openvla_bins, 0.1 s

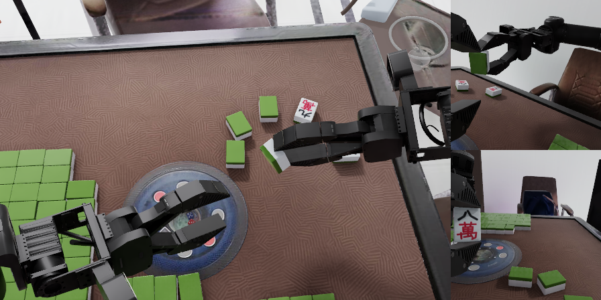R 92 0 684, -95 16 28, 32 40 86, 49. L -6 84 638, 87 -28 40, -8 73 68, 67. Camera 752, 0 -49 -87

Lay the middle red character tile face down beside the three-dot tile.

125 131 124 127 115 129 12 131 124 128 141 134 130 160
